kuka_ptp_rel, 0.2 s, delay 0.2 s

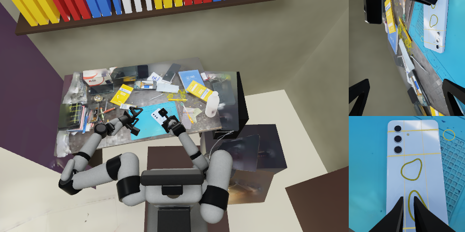R joints 6 5 -35 -115 -20 69 -22, 456 56 27, 46 40 -79, 66 -75 1, 12. L joints 7 76 -3 -120 -42 -32 -6, 454 206 153, 59 -67 -45, -23 39 -89, 89. Camera -117 -20 1213, 47 2 -88, -1 -100 -2

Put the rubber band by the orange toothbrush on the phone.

R: PTP_REL {A1 -1.11, A2 0.72, A3 -0.17, A4 -3.23, A5 0.36, A6 3.70, A7 -0.64}
R: GRIP(21.1)
L: GRIP(90.0)
